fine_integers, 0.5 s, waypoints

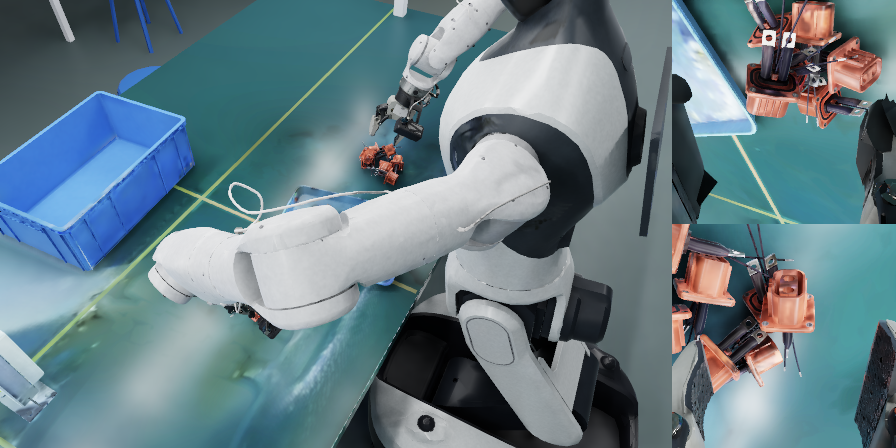R 355 -241 129, 30 36 -88, 83 36 43, 69. L 340 340 146, -16 -47 -87, 31 81 -49, 69. Camera -48 752 980, 32 -58 -75, -88 -48 0
35511,-24147,12857,15777,25348,7331,6880,34037,33992,14616,-5340,-29214,7721,6901

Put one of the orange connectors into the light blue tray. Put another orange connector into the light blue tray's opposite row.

35642,-24234,12299,15749,25332,7379,6834,33935,34763,14131,-9033,-29121,8573,6799
